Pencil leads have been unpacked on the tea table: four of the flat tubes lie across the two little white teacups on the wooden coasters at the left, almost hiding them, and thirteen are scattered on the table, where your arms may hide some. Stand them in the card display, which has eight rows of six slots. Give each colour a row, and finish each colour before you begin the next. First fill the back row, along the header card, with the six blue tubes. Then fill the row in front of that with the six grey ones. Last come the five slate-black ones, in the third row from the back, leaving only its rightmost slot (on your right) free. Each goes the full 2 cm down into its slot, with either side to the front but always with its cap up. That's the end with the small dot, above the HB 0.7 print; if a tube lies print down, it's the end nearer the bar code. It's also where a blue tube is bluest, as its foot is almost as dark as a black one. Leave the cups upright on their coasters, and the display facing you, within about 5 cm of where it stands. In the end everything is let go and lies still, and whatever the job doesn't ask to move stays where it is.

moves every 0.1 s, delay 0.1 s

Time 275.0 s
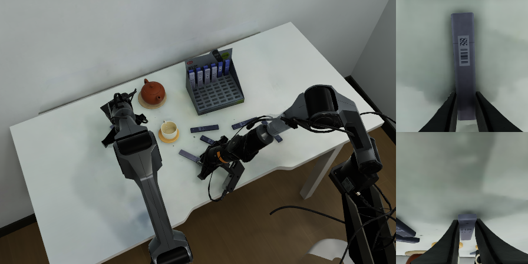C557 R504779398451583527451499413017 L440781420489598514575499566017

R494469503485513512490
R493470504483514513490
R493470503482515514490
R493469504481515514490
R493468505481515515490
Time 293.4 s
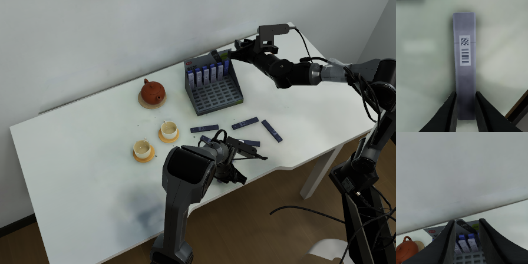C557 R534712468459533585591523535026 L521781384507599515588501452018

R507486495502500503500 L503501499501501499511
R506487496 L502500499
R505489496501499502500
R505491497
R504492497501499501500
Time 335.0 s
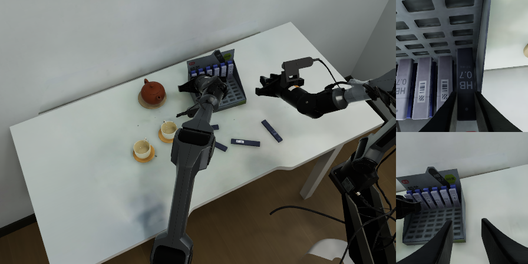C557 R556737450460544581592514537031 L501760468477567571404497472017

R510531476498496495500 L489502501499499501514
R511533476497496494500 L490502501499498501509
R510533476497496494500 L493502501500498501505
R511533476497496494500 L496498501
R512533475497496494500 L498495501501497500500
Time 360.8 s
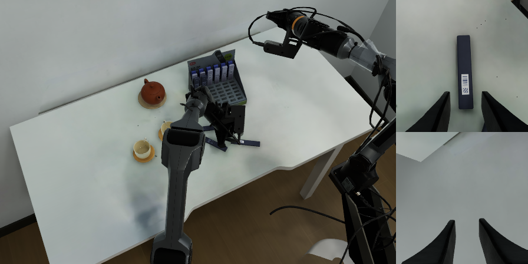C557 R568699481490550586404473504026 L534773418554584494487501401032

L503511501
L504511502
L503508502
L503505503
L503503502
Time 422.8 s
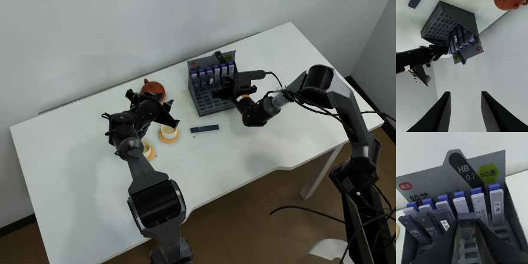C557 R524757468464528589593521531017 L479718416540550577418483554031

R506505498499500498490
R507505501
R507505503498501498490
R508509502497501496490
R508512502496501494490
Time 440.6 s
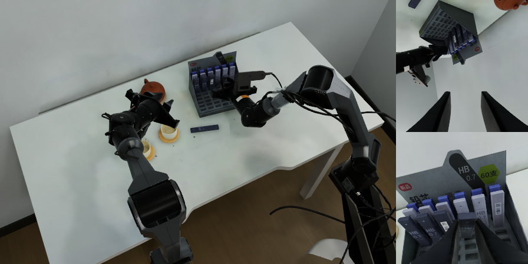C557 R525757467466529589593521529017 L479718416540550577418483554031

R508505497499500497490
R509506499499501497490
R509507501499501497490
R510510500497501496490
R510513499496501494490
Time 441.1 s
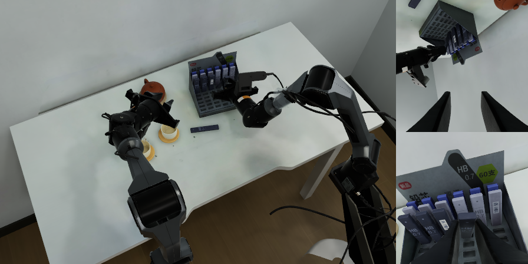C557 R526757466466529589594520529017 L479718416540550577418483554031

R508513499495500492490
R505512499494500491490
R503512500492499491490
R502511500492499492490
R501511500491499493490
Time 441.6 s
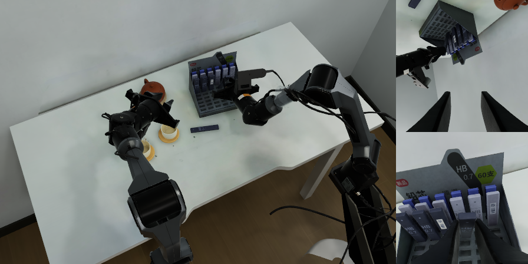C557 R526756467468534588595515529017 L479718416540550577418483554031

R501511500492499493490
R500508502493499495490
R500505503494499496490
R501506502495499497490
R501507500496500498490
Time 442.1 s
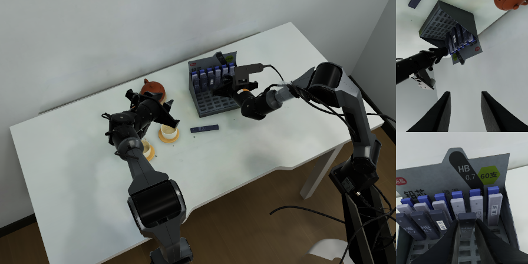C557 R525756468468540586595512529017 L479718416540550577418483554031

R502507499497500499490
R501507499497500499490
R501507499
R501507499
R501506498
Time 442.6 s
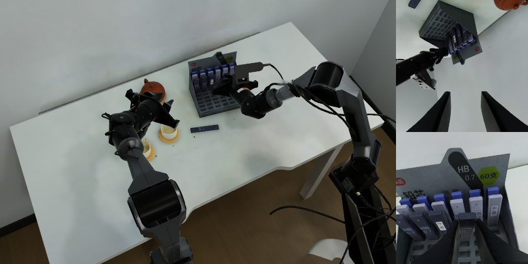C557 R525756469469541585595512529017 L479718416540550577418483554031

R501506498
R501506498
R501506498
R501505498
R501505498
R501505498
R501505498
R501505498
R501504499
R501504499
R501503499
R501503499
R501503499
R501502499
R501502499
R501502499
R501502499
R500502499
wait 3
R500497500
R500493500
R501490500
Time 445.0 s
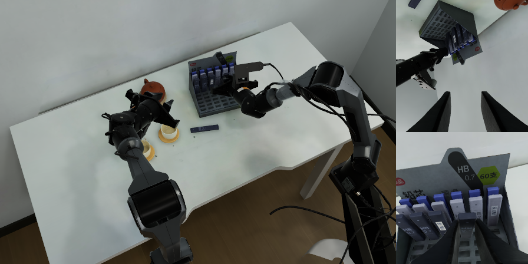C557 R526756469469542585595512529017 L479718416540550577418483554031

R500487500
R499484501
R498483501
R497482501507501506490
R495481501512502511490
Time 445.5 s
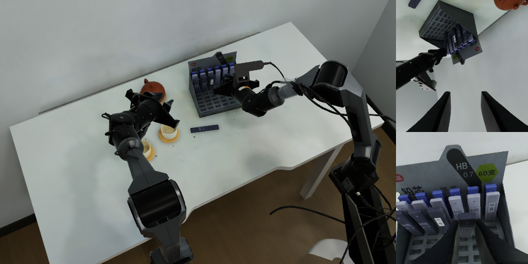C557 R526756467470546583595511529017 L479718416540550577418483554031

R495483501514503514490
R493485501515502514490
R493486501514502513490
R493487502511501509490
R493488503508500506490
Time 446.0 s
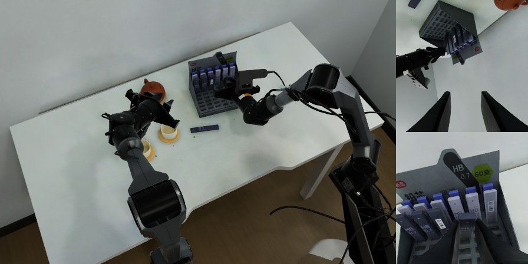C557 R527756466468533589594519527017 L479718416540550577418483554031

R493487503506499504490
R493487503505499504490
R494487503505500504490
R494486503505500504490
R493486503505499503490
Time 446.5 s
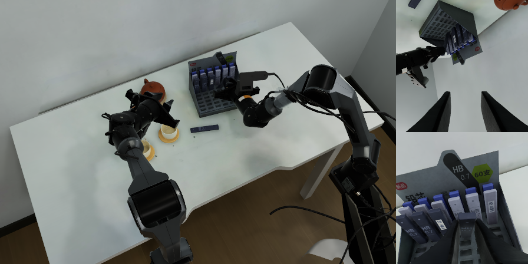C557 R527757466468531589594520527017 L479718416540550577418483554031

R493486503505499503490
R494487503504500503490
R495488503503500503490
R496488503503500503490
R497489502503500502490
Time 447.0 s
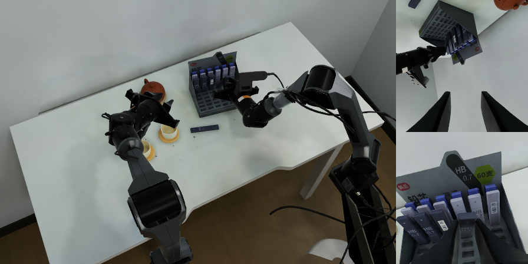C557 R526756467467529590594521528017 L479718416540550577418483554031

R499492502
R499494501
R499496501
R500497500
R500498500
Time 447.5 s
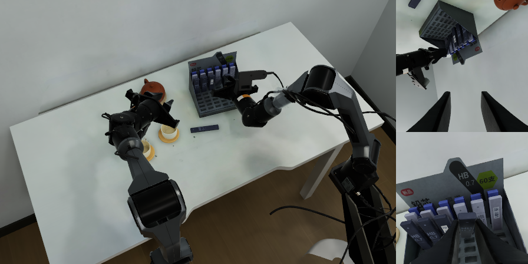C557 R525754467467527590594521528017 L479718416540550577418483554031

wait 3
R499503501
R497509502499500499490
R496513502
R497518501499500497490
R500518499498500497490
R501514497498500497490
R502509497
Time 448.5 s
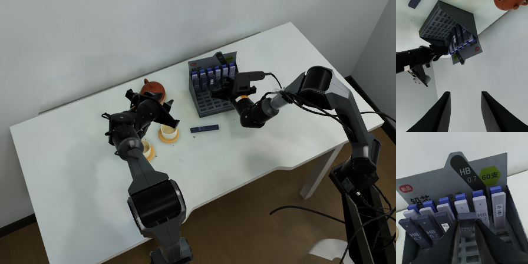C557 R524756467467527590594521528017 L479718416540550577418483554031

R502508496
R503508495
R505508495498500498490
R506508494498499497490
R507507493498499497490
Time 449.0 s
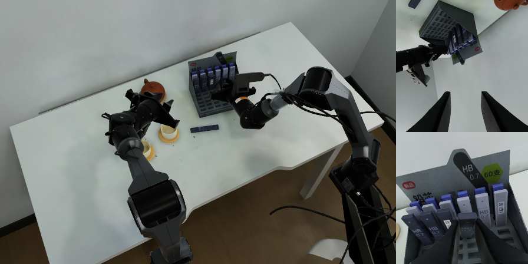C557 R524757466466528590594520529017 L479718416540550577418483554031

R508505496
R509506498499500498490
R509507500498501498490
R510507502498502498490
R510510502497502496490
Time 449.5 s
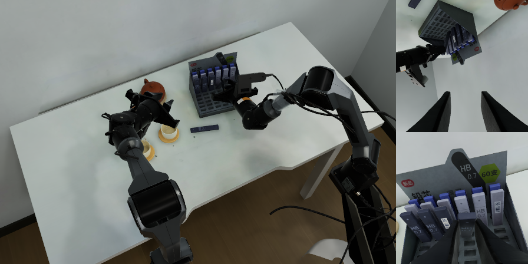C557 R525757465466528590594518530017 L479718416540550577418483554031

R511514500496501494490
R509514501494501493490
R506513501492501493490
R504512502491500493490
R503512502490500493490
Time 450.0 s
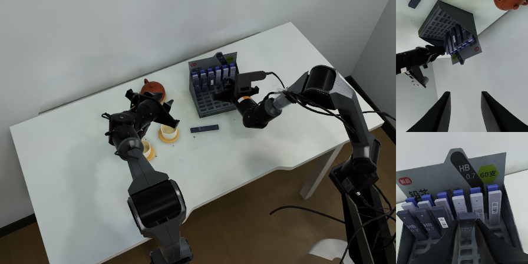C557 R526756466467532589594514530017 L479718416540550577418483554031

R502512502490500493490
R502512502490499494490
R501508504491500496490
R501505505492500498490
R502506504494500499490
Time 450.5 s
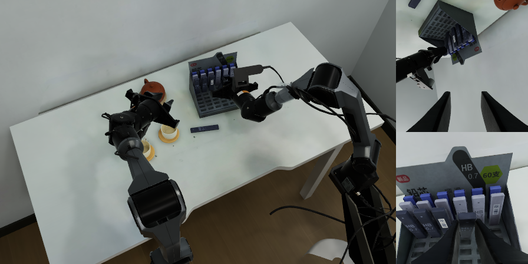C557 R525756467468540586595511530017 L479718416540550577418483554031

R502507502496500499490
R502507501497501499490
R502507501497501499490
R502507501497500500490
R502507500497500500490
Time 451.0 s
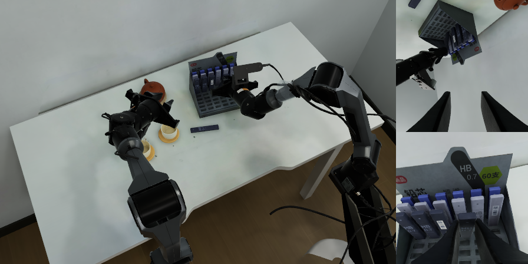C557 R525756468469542585595510529017 L479718416540550577418483554031

R501507500
R501506499
R501506499
R501506499
R501505499
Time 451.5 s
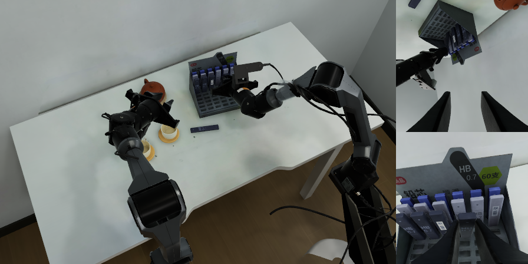C557 R525756468469543585595511529017 L479718416540550577418483554031

R501505499
R501505499
R501505499
R501504499
R501504499
R501503499
R501503499
R501503499
R501503499
R501502499
R501502499
R501502499
R501502499
R501502499
R501502500
R500502500
R500502499
hold
R500498500
R500494500
R500490500
R500486500
R500484500
R499482500
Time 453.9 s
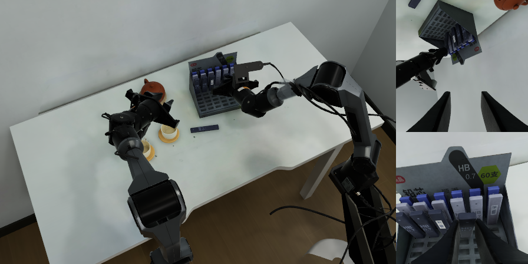C557 R526756468469545584595511529017 L479718416540550577418483554031

R497482499506501506490
R495481498511502511490
R495483498514503513490
R494485498515503512490
R494486499514502511490
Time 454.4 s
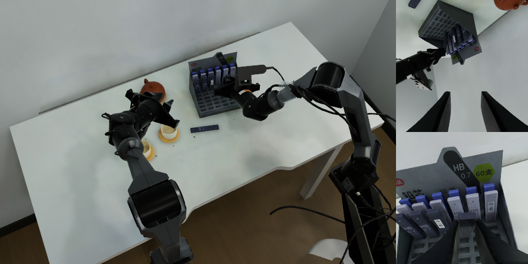C557 R527756467469540587595516526017 L479718416540550577418483554031

R494486500511500508490
R493487500508499506490
R493487501506499504490
R493486501505499503490
R493486500505499502490
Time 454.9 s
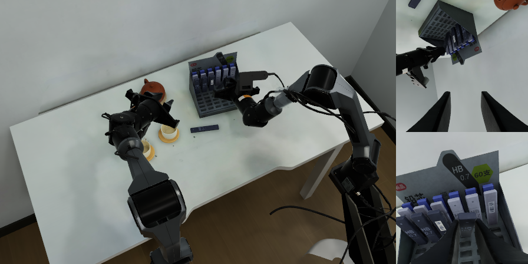C557 R527757466469532589594521526017 L479718416540550577418483554031

R493486500505499502490
R493486500505499502490
R493486500505499502490
R494487501505499502490
R494487501504499502490
R496488502504500502490
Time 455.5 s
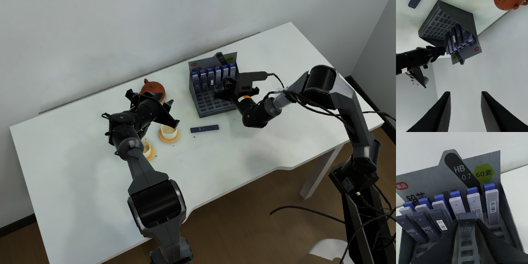C557 R526757466468531590594520527017 L479718416540550577418483554031

R497489502503500502490
R499491503
R500494502
R500495501
R501496501
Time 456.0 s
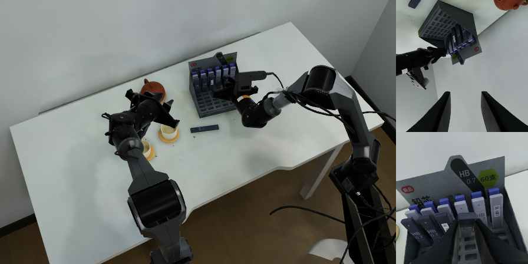C557 R525755466467528590594520528017 L479718416540550577418483554031

R501497501
R501497501
R501498501
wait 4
R499505502
R499510505499501499490
R498514504
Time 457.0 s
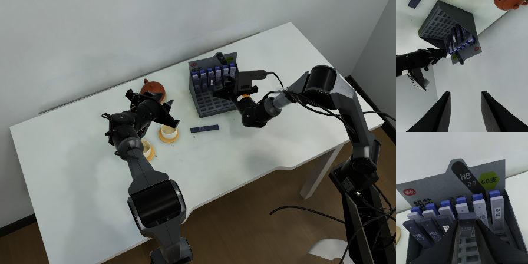C557 R525754466467528590594521528017 L479718416540550577418483554031

R499518502499501497490
R501517499498500497490
R501513497498500497490
R502509497
R502508496
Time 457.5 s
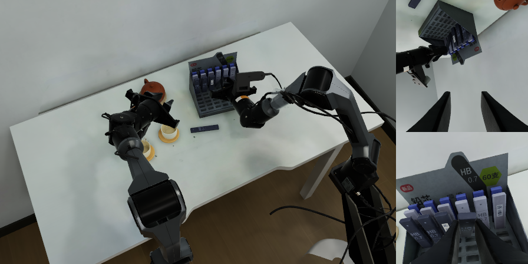C557 R524756467467528590594520528017 L479718416540550577418483554031

R504508496
R504508495498500497490
R505508493498499497490
R506508491498499497490
R507506494498500497490
R507505496
R507506499
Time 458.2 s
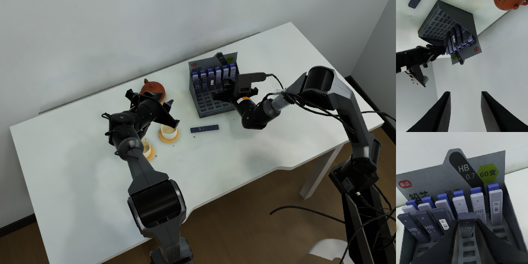C557 R526757466467529590594519528017 L479718416540550577418483554031

R508506501499501498490
R509510500497501496490
R509514499496501494490
R507513499494500493490
R505512500493500492490
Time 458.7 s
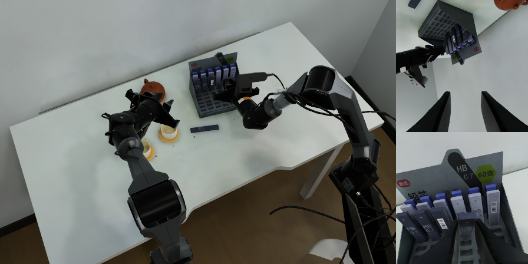C557 R527757465468530590594517528017 L479718416540550577418483554031

R503512500491500492490
R501511501490499493490
R500511501490499493490
R500512501490498493490
R500508502492499495490
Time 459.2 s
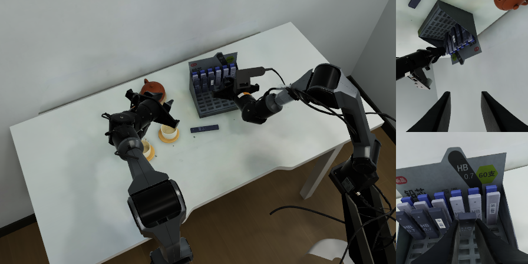C557 R526756466469538587595512528017 L479718416540550577418483554031

R500505504493499497490
R500505503494500499490
R501506501496500499490
R501506499497500499490
R500506499497500499490
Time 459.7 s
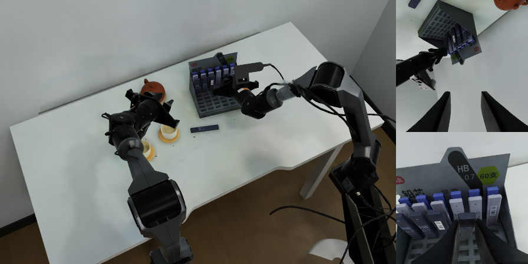C557 R526756468470543585595511528017 L479718416540550577418483554031

R500506499497500499490
R500506499
R500506499
R500506498
R500506498
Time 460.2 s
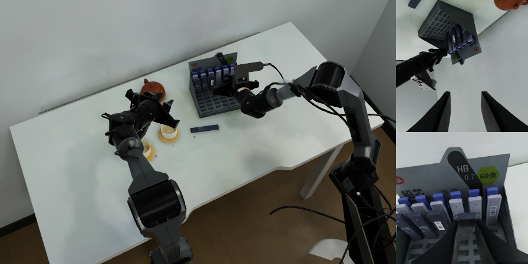C557 R526756468470544585595510528017 L479718416540550577418483554031

R500505498
R500505498
R500505498
R500505498
R500504499
R501504499
R501503499
R501503499
R501503499
R501503499
R501503499
R501502499
R501502499
R500502499
R500502499
R500502499
R501502500
R500502500
R500502499
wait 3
R498498503498500497490
R496494506496500494490
R494494508494499492490
R493495508493499492490
R494496507494499492490
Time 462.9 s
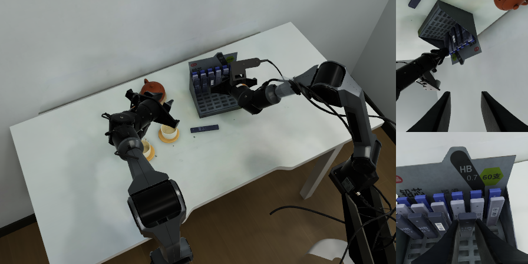C557 R525756469473550582596506528017 L479718416540550577418483554031

R494497507494499492490
R495497505496500494490
R497497504498500496490
R499497503
R499497503
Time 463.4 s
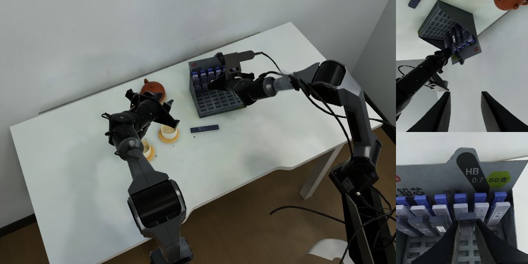C557 R523756471476559578596501528017 L479718416540550577418483554031

R500497503
R500497503
R500497503
R500497502
R500498502
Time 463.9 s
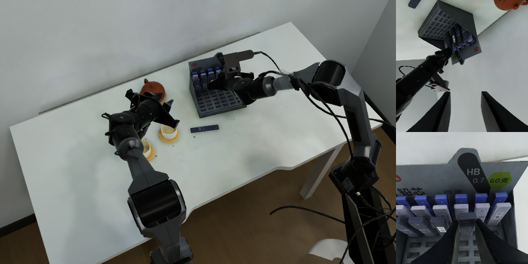C557 R523756471477559577596501529017 L479718416540550577418483554031

R500498502
R501498502
R501498501
R501498501
R501498501
R501498501
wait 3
R501496501
R501493501
R501490501
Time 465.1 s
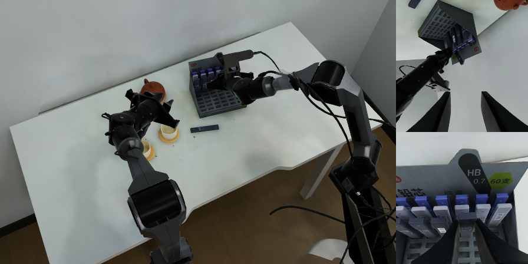C557 R523756471477559577596501529017 L479718416540550577418483554031

R501487500
R500484500
R500480501
R503483500506501505490
R505485500510503509490
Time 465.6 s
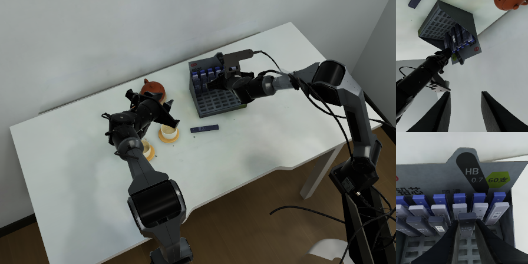C557 R524755471478560577596499528017 L479718416540550577418483554031

R502486496513502514490
R498486493513499517490
R497488493513499517490
R499490495512500514490
R500491497510501511490
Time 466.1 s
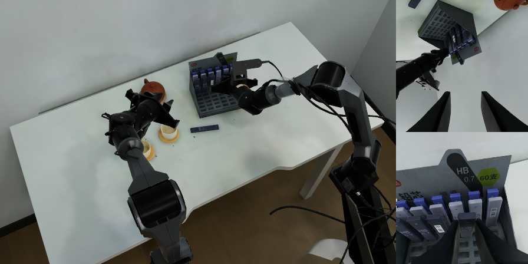C557 R526755469472546585596511525017 L479718416540550577418483554031

R499492496510501510490
R498493494510500511490
R497493493510499511490
R497493495507498508490
R497493497505498505490
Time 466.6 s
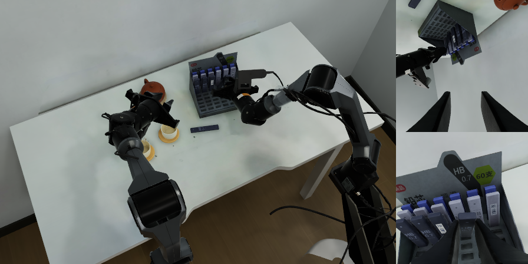C557 R526757467469533589595521525017 L479718416540550577418483554031

R497492499503499502490
R497491499503499501490
R497491499
R498491499
R498491500
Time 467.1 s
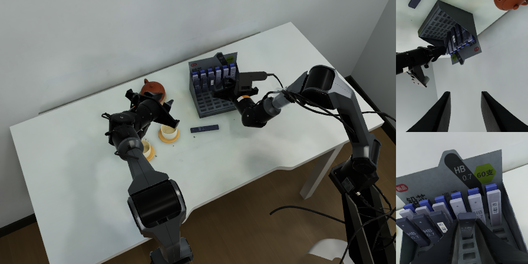C557 R526757467468530590594522526017 L479718416540550577418483554031

R498492500
R498493500
R499495500
R499495500
R500496500
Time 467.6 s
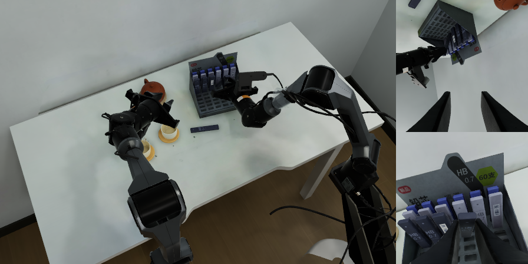C557 R526756467467529590594522527017 L479718416540550577418483554031

R500497500
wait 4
R499505501
R497510503499501499490
R497512502
R497514502499500498490
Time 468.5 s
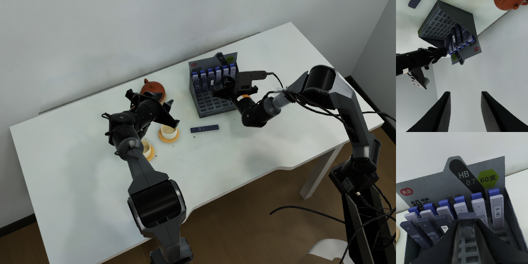C557 R525755467467528590594522527017 L479718416540550577418483554031

R499512500
R500510499
R500507498
R500506498
R501506497498500499490
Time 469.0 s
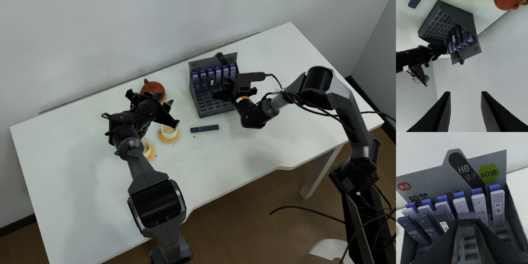C557 R525757467467529590594521528017 L479718416540550577418483554031

R502506496
R503506495498499498490
R504505494
R505505496
R506505498
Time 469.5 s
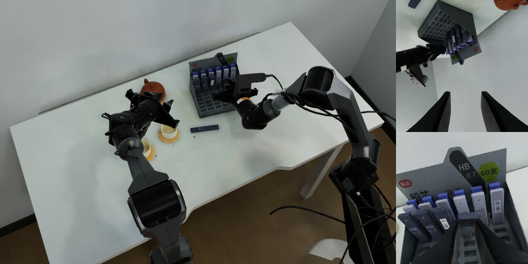C557 R525757465467530590594520528017 L479718416540550577418483554031

R506506501498501499490
R507506503
R508509503497502498490
R509512501496502496490
R506512501494501494490
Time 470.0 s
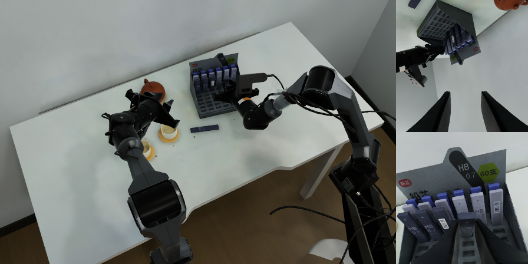C557 R526757465467530589594519529017 L479718416540550577418483554031

R504511501493501494490
R502510502492500494490
R501511502492500494490
R500511503491500494490
R500511502491500494490
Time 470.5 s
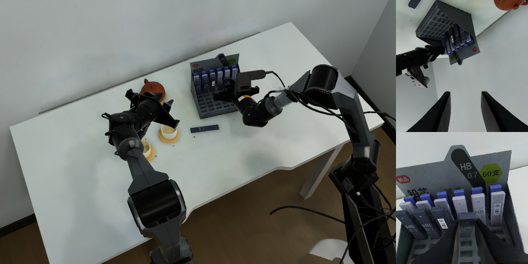C557 R526757465468535588595513529017 L479718416540550577418483554031

R500508504492500496490
R499505505493500498490
R500505504495501499490
R501505503496501500490
R501504502497501500490
